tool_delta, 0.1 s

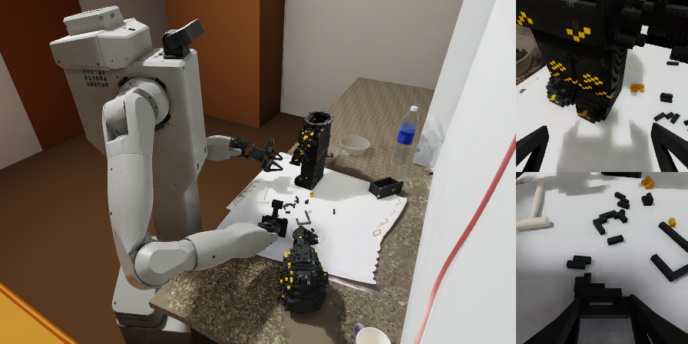R 84 932 996, 27 50 82, 95 1 -31, 43. L 107 842 1302, 92 38 -6, -7 2 -100, 89. Camera 964, 0 56 83, 100 0 0

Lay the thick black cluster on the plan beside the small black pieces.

R494497504501500500489 L500497500500500500500
